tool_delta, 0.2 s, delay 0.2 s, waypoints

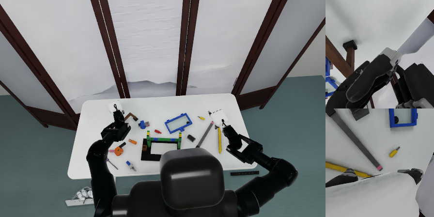R 301 1026 623, -11 94 32, -31 -34 89, 95, tips -18 113 192, -9 206 181, -25 143 149, -46 148 144, -68 151 138. L -282 1064 742, 34 80 49, -46 -31 83, 34, tips 44 115 189, 44 187 194, 49 130 148, 69 134 140, 89 138 129. Camera 1182, -1 82 57, 100 1 0

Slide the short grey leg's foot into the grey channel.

R500500499500500501501 L533471466504487483497t500501500i500499500
